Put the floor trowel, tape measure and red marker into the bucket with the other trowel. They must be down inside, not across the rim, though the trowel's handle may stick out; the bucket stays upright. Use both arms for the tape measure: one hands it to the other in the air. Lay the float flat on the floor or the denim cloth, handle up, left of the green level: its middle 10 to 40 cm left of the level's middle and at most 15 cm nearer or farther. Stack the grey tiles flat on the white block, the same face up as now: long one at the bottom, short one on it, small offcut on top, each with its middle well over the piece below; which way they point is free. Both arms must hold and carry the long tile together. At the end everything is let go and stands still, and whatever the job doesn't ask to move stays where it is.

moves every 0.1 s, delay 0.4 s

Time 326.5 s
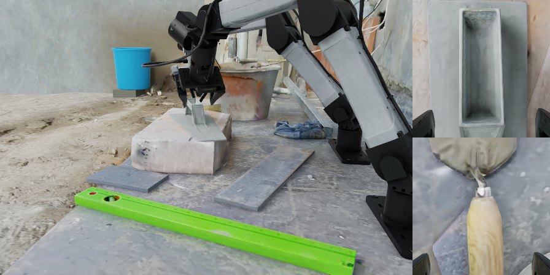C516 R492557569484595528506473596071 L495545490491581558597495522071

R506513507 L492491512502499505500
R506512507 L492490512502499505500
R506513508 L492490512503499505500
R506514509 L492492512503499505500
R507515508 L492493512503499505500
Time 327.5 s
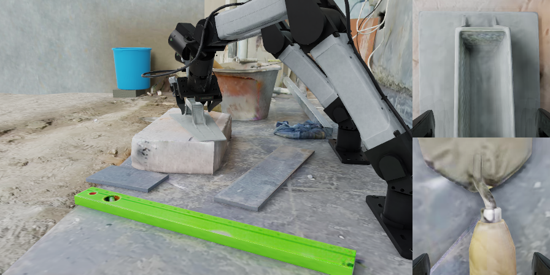C516 R490565571485595527506473596071 L493551496490580559597495523071

R508505508 L495488506502500504500
R508505508 L495488506502500504500
R508505508 L495488506502500504500
R507505507 L495488506502500504500
R507505507 L495488506502500504500
R507505507 L495488506502500504500
R507505507 L496489505501500504500
R507505507 L497493504501500503500
R507505506 L498496502
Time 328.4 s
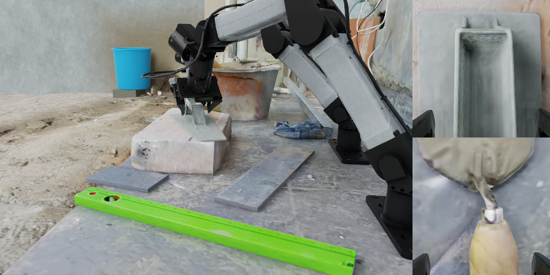C516 R490566571485595527506474596071 L493551497489580559597496523071

R505504504 L499498501
R502502502 L498498501
L498498501
L498498501
L498498501
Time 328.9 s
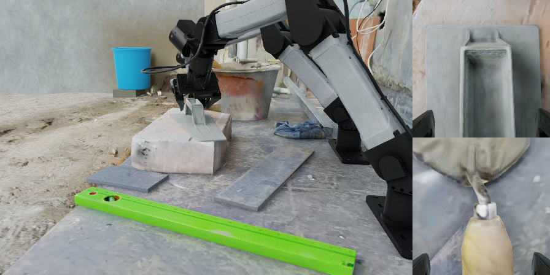C516 R492567572486595528507473596071 L492549498488579560597498523071

L498498501
L498498501
L498498501
L499498501
hold
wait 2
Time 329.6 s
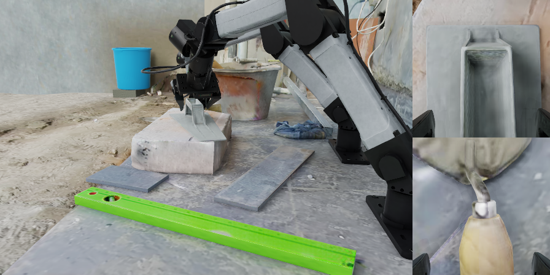C516 R492568573487595528507473596071 L492548498487579560597498523071

R500499500500500501460 L500499500500500501460
R500499500500500501460 L500499500500500501460
R500499500500500500460 L500500500500500500460
R500499499500499500466 L500500499500500500469
R500499499500499501467 L500500499500500500471
R500499499500500501467 L500500499500500500471
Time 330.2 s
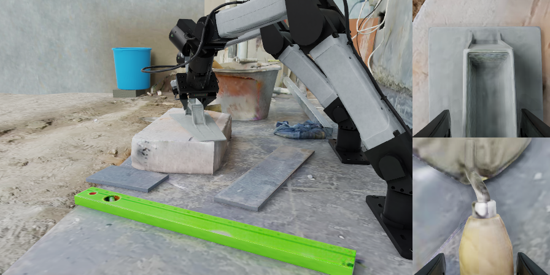C516 R492568573487595528507473596042 L492548498487579560597499523040

L500500499500500500471
hold
hold
R498490500501500502490
R495481502502500504490
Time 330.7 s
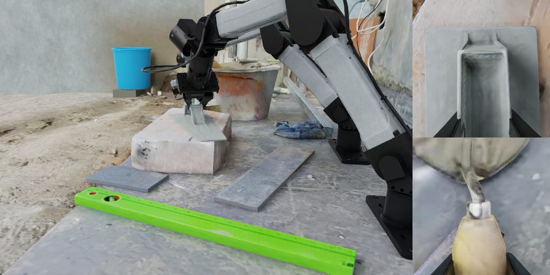C516 R492568573487595528507472596033 L492548498487579560597499523030

R494471502503500505490 L499495498
R494462502504500506490 L498489498
R494447497504499506490 L491476491501498501490
R494433492505498507490 L484463485502497502490
R494424489507498509490 L478461478503496504490
R496419486508497510490 L472463471504494505490
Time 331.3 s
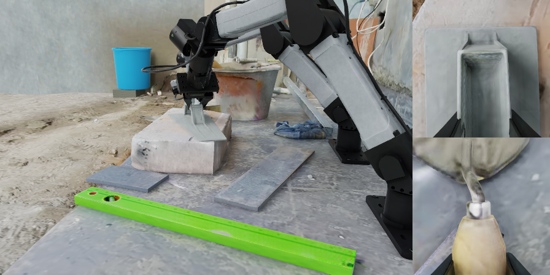C516 R492567573487595528506473596033 L492548498487579560597499523030

R493427488508497510490 L480472476504496504490
R493426485509497511490 L484467475504497504490
R492439489508497510490 L492467483504499504490
R501439485507497508490 L488466476504498505490
R508437483508497506490 L483465469505497505490
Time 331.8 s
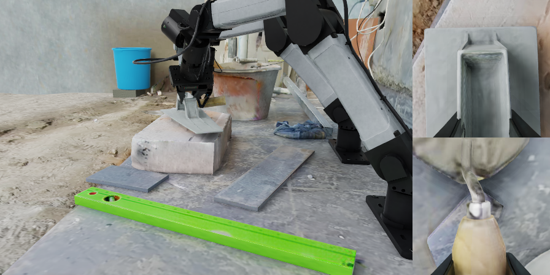C516 R496558570490596526505474596033 L486543492484580558596498528030

R513432480508496506490 L479465460505495505490
R517429483510497506490 L480467456505495505490
R519431488511497506490 L483470457505496505490
R522435492512498506490 L485472461505497505490
R518449494510498505490 L492472473505499504490
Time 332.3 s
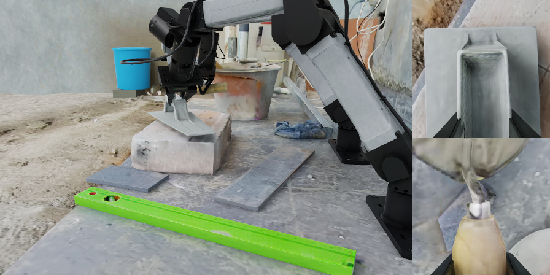C516 R497545566486595530504471596033 L479543483480580557594499534030

R522452498510499504490 L493472472505498505490
R527451503511500503490 L493472469505498505490
R531447506513501503490 L490471462505497505490
R528452506512501503490 L492471470505497506490
R531452508512502503490 L494472469505497506490
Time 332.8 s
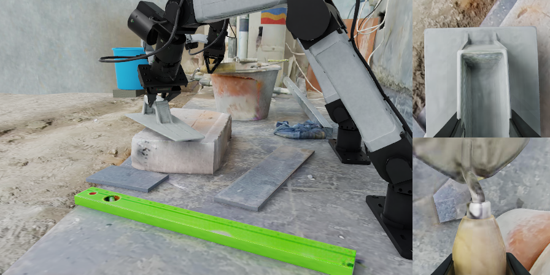C516 R503528563482591538502462592033 L470541468474580555591501542030

R533453509512502502490 L496474468505498505490
R538452512513503501490 L494474463504497505490
R532457508512503501490 L495474469504498505490
R534457507513503501490 L496476468504498506490
R536458508513503500490 L498477468504498505490
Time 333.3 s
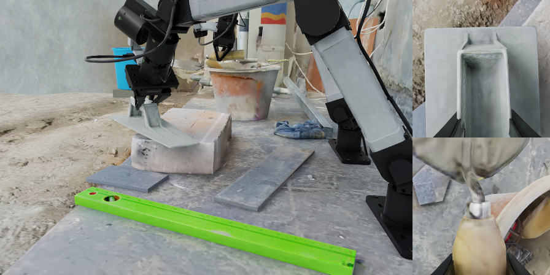C516 R511518566482587547502453588033 L464540455469578554587502549030

R541456512514504499490 L498479461504497505490
R533459510513504500490 L499478469503497505490
R535459508513504499490 L501480470503498505490
R537459508513504499490 L502481469503498505490
R543457510514505498490 L501484463503497504490
